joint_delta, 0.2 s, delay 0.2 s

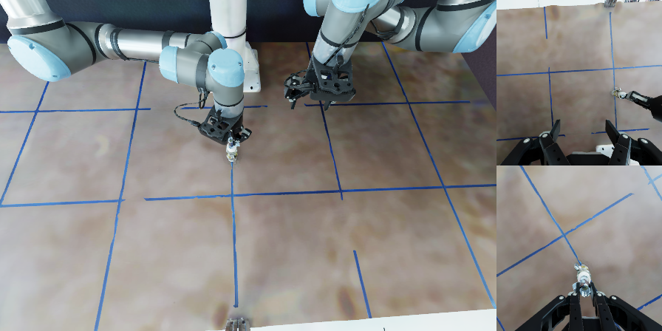R joints 31 -38 87 -99 110 99, 446 -2 137, 0 1 -100, -53 -85 0, 24. L joints -47 -127 -119 -60 -121 -50, 451 214 301, 0 0 -100, -9 -100 0, 88. Camera 846 3 805, -41 6 -91, 6 100 4

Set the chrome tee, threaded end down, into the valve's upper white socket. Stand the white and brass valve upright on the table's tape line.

R500500498502500500540 L500500500500500500501
